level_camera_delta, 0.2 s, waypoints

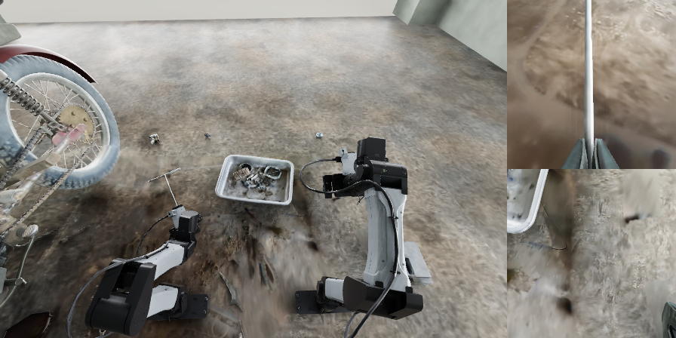R 276 582 386, -2 89 46, 100 -1 6, 98. L -299 845 390, -39 62 68, 87 0 50, 7. Camera 892, 0 78 62, 100 1 0

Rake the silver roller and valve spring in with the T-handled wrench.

R500500500 L496484580504514504493
